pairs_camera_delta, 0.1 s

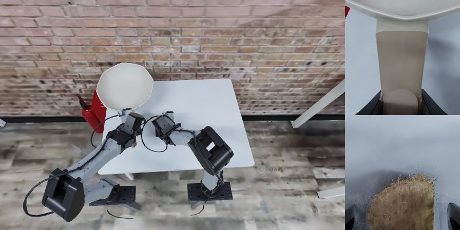R -24 71 1029, -2 -13 99, 100 -4 2, 87. L -209 51 922, -18 -23 96, 96 -24 12, 31. Camera 950, 1 -51 -86

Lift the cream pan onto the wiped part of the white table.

R: position x=+1 y=-5 z=-12 rotation rx=+0.2 ry=-0.1 rz=+0.2 grip=+1 | L: position x=+0 y=+0 z=+0 rotation rx=-0.1 ry=+0.0 rz=+0.1 grip=-16
